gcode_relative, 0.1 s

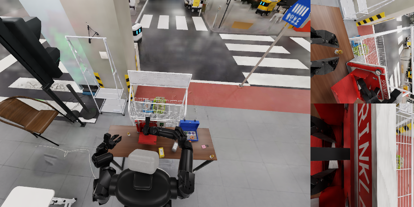R 533 32 132, 42 0 -91, -1 -100 0, 69. L 405 301 246, 76 -31 -57, -38 -93 0, 26. Camera -45 -56 1357, 62 2 -79, 5 -100 1

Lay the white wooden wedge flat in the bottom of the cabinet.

T1 G91 G1 X0.1 Y0.1 Z0.5 A0.0 B0.0 C0.0 S28.3
T2 G91 G1 X0.0 Y0.0 Z0.0 A0.0 B0.0 C0.0 S25.8
